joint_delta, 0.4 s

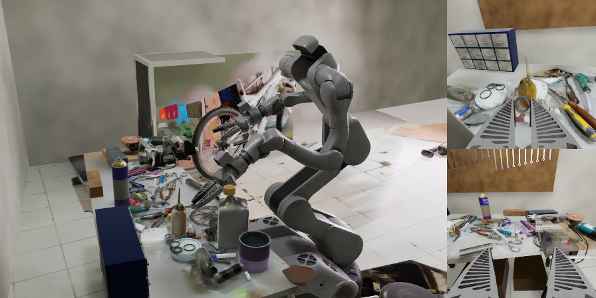R joints -128 4 8 -163 5 -18 6, 335 -265 180, 92 -2 -38, -2 -100 0, 119. L joints 55 7 1 -128 -20 60 29, 620 298 118, 84 23 -49, 23 -97 -7, 30. Camera 1030 1679 855, -33 -88 -34, -94 35 0

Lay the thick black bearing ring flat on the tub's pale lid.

L345364422586501588620495
